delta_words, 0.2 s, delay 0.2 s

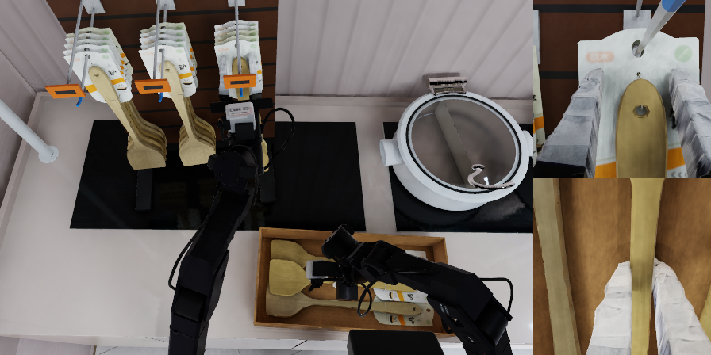R 168 1018 185, -23 97 2, 6 0 100, 15. L -50 543 468, -8 -59 80, 100 -1 9, 41. Camera 1042, 0 91 42, 100 0 0

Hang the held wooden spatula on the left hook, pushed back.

R right 1 up 20 near 1 tipaway 0 close 15 L right 4 down 11 near 38 tipnear 5 open 9
